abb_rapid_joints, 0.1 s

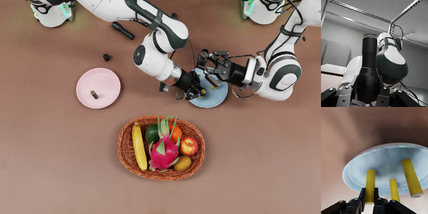R joints 43 56 21 -82 59 175 92, 445 195 60, 11 70 -71, -99 16 1, 18. L joints -5 30 -5 -127 -92 75 142, 416 162 274, -23 -92 31, -94 30 19, 37. Camera 856 33 1050, -33 -2 -94, 0 100 -2
T_ROB_R: MoveAbsJ [43.4,55.9,20.8,-82.0,58.7,174.6,92.4], vmax, fine, tool0;
T_ROB_R: g_MoveTo 18.4;
T_ROB_L: MoveAbsJ [-4.8,29.7,-5.4,-127.2,-92.2,74.8,142.4], vmax, fine, tool0;
T_ROB_L: g_MoveTo 37.4;

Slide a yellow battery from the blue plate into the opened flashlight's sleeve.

T_ROB_R: MoveAbsJ [43.5,53.9,20.3,-83.4,58.6,174.2,93.3], vmax, fine, tool0;
T_ROB_R: g_MoveTo 0.0;
T_ROB_L: g_MoveTo 0.0;
